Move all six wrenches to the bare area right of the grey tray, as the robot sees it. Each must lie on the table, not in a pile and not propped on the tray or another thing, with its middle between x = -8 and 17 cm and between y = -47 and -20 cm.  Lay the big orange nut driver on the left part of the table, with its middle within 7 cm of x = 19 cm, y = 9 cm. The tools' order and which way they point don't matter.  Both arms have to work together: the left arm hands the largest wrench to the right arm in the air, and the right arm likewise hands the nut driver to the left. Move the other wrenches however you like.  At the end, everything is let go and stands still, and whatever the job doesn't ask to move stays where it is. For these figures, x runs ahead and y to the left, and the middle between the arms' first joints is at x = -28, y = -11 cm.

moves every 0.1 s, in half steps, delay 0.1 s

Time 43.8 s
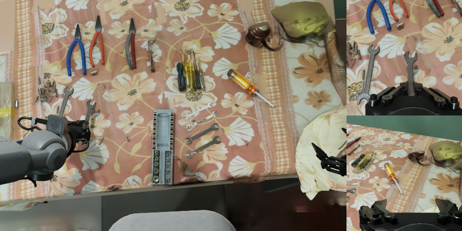C575 R600750306465561571590501544090e603711164 L441780323512587548597499477011e385643267

L571500479500520500490
L571500477498520500490
L572500479500520500490
L569500477500520500490
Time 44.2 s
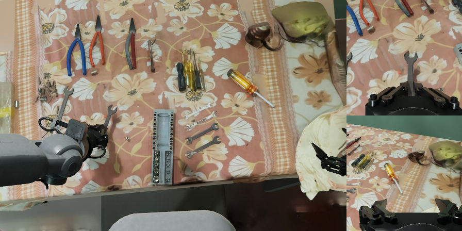C575 R600750306465561571590501544090e603711164 L455780319518587546593500464011e391642273

L571500477500520500490
L572500479500522500490
L571500479500520498490
L569500479500520498490
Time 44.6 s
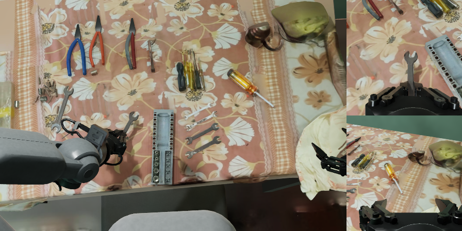C575 R600750306465561571590501544090e603711164 L469780314524587543587500451011e398642280

L573500477500520500490
L571498479500520500490
L570498483500520500490
L570500483500520500490
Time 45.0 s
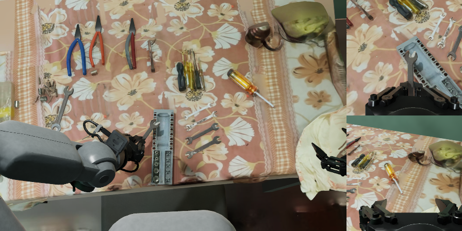C575 R600750306465561571590501544090e603711164 L482780309530587539580500439011e407644286

L570500483500520500490e525522529
L570498483500520498490e517530530
L574498483500520498490
L570498483500518500490
